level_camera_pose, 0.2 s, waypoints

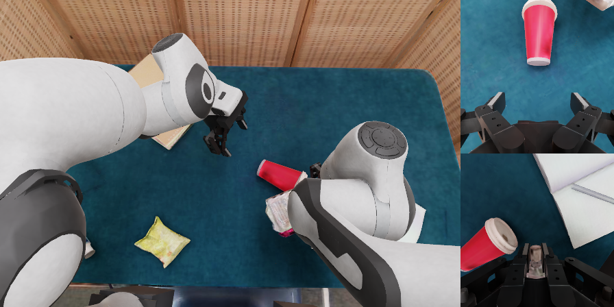R 221 723 177, 0 100 -1, 44 -2 -90, 14. L 13 739 337, 41 88 -23, -48 0 -88, 85. Camera 861, 0 93 37, 100 0 0
R555681294500600499544498410014 L503685334541588477452500412085

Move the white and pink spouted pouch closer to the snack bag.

R550686288500600500562500422000
